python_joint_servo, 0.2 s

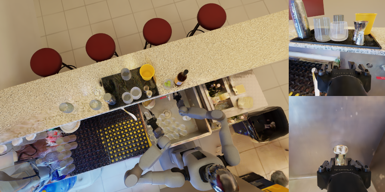R joints 2 75 -92 66 112 23 48, 704 -110 194, 86 -9 -50, -10 -100 0, 34. L joints -41 -14 72 -135 -121 9 -75, 538 292 619, 90 19 -40, 20 -98 -1, 49. Camera 449 338 1949, 17 -5 -98, -29 -96 0
right.servo_j([0.035, 1.306, -1.598, 1.160, 1.948, 0.400, 0.839])
right.gripper.move(0.034)
left.servo_j([-0.723, -0.246, 1.256, -2.348, -2.111, 0.165, -1.301])
left.gripper.move(0.049)

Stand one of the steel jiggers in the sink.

right.servo_j([-0.006, 1.306, -1.558, 1.129, 1.909, 0.386, 0.830])
right.gripper.move(0.000)
left.servo_j([-0.746, -0.250, 1.236, -2.335, -2.143, 0.203, -1.283])
left.gripper.move(0.050)
